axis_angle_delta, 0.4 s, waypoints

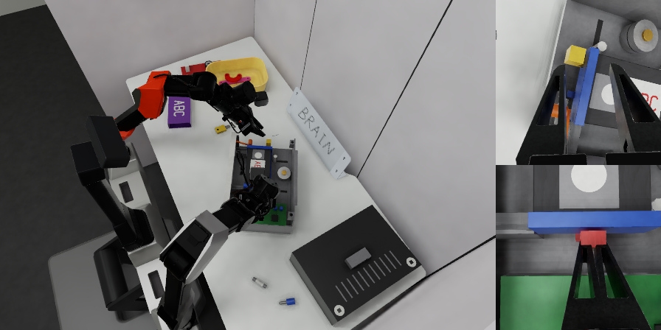R 357 -129 111, 35 61 -71, 86 -50 -1, 0. L 453 41 183, 59 -35 -73, -28 -93 22, 30. Camera 107 -571 1157, 23 45 -86, 90 -45 0

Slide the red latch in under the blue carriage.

right position: -0.1 -0.8 2.6; rotation: 0.71 -0.45 0.54 0.7
left position: -0.8 0.8 -2.5; rotation: -0.42 0.62 0.66 18.0; gripper: 3.0
